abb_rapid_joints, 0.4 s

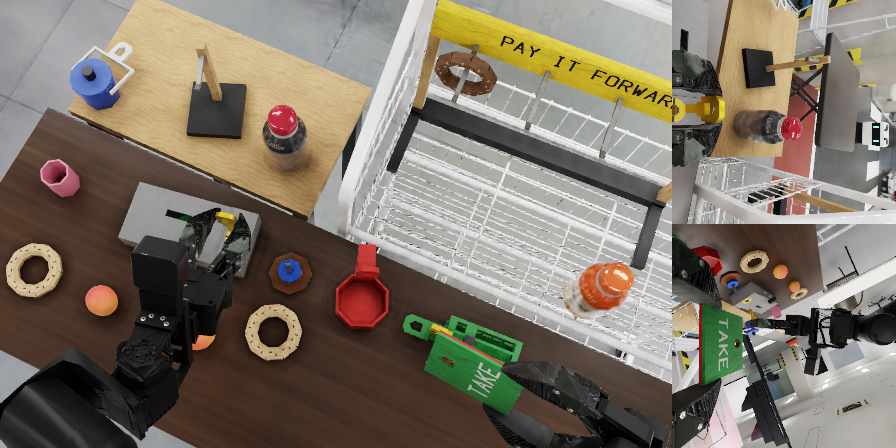R joints -19 -66 47 -111 19 -42 5, 306 -31 241, 11 99 -13, 41 7 91, 72. L joints 39 20 11 -141 37 36 25, 387 322 114, 85 15 -50, 17 -98 0, 25. Camera 190 89 985, 27 12 -96, 40 -92 0
T_ROB_R: MoveAbsJ [-19.0,-65.9,46.8,-111.1,18.5,-42.0,5.0], vmax, fine, tool0;
T_ROB_R: g_MoveTo 72.0;
T_ROB_L: MoveAbsJ [38.7,20.4,11.3,-141.0,37.0,35.9,24.7], vmax, fine, tool0;
T_ROB_L: g_MoveTo 25.3;

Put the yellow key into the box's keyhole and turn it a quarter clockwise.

T_ROB_R: g_MoveTo 58.3;
T_ROB_L: MoveAbsJ [40.0,21.3,10.0,-138.2,34.9,32.0,21.7], vmax, fine, tool0;
T_ROB_L: g_MoveTo 12.2;
